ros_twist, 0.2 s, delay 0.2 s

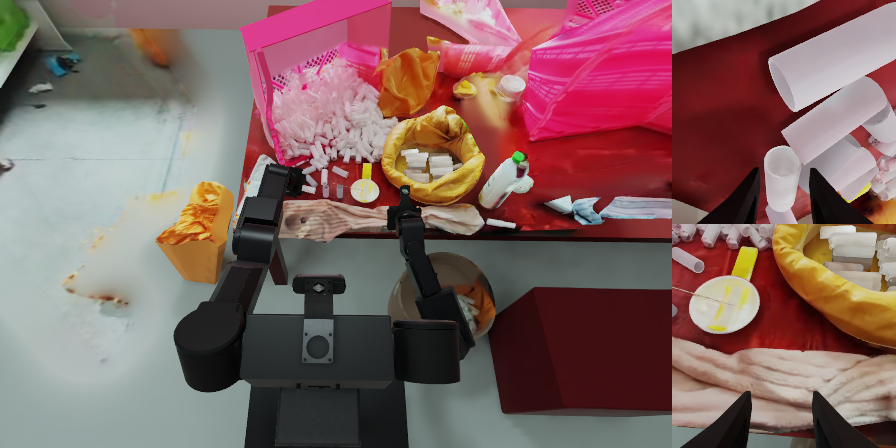R 501 -224 126, 76 6 -65, 8 -100 0, 38. L 651 99 24, 34 -40 -85, 87 -21 44, 30. Camera -144 -30 1198, 48 0 -88, 2 -100 0

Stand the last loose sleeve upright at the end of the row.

right_twist: {linear: {x: 0.000, y: 0.000, z: 0.000}, angular: {x: 0.00, y: 0.00, z: 0.00}}
right_gripper: {position: 0.038}
left_twist: {linear: {x: -0.002, y: -0.013, z: -0.021}, angular: {x: 0.00, y: -0.01, z: 0.00}}
left_gripper: {position: 0.026}
